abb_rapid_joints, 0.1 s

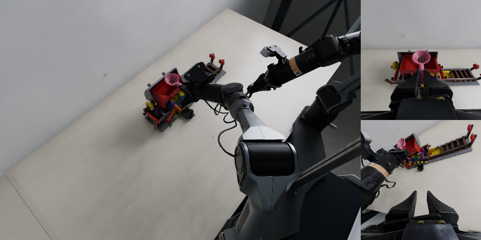R joints 51 66 -49 -16 43 73, 222 -99 235, 53 33 -78, -11 -89 -45, 25. L joints -47 110 -74 75 37 -103, 423 20 193, 85 -6 -52, -5 -100 4, 12. Camera 103 413 797, 34 -40 -85, -76 -65 0
T_ROB_R: MoveAbsJ [51.4,66.2,-49.1,-15.9,43.1,72.7], vmax, fine, tool0;
T_ROB_R: g_MoveTo 25.4;
T_ROB_L: MoveAbsJ [-47.4,110.3,-73.8,75.0,36.9,-102.5], vmax, fine, tool0;
T_ROB_L: g_MoveTo 11.6;

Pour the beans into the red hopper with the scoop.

T_ROB_R: g_MoveTo 25.8;
T_ROB_L: MoveAbsJ [-47.8,111.2,-73.3,75.4,38.4,-103.0], vmax, fine, tool0;
T_ROB_L: g_MoveTo 0.0;
